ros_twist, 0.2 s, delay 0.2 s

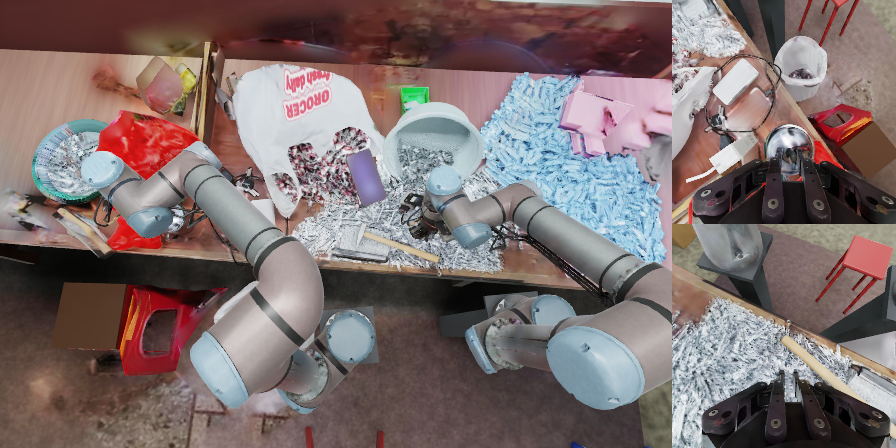R 268 -14 54, -19 -6 -98, -30 95 0, 15. L 365 721 173, 0 1 -100, -69 72 0, 25. Camera 10 283 1208, 27 -2 -96, -9 -100 0

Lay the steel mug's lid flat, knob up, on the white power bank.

right_twist: {linear: {x: 0.000, y: 0.000, z: 0.000}, angular: {x: 0.00, y: 0.00, z: 0.00}}
right_gripper: {position: 0.015}
left_twist: {linear: {x: -0.004, y: -0.007, z: 0.008}, angular: {x: 0.00, y: 0.00, z: 0.00}}
left_gripper: {position: 0.000}
